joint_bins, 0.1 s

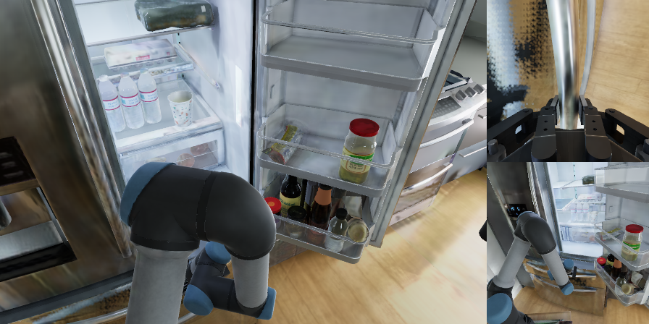R joints -220 -49 130 -173 -62 42, 505 -97 150, 32 34 -89, -93 -9 -36, 23. Camera -122 1 1172, 69 -34 -63, -43 -90 0

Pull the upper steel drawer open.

122 126 137 124 128 121 1
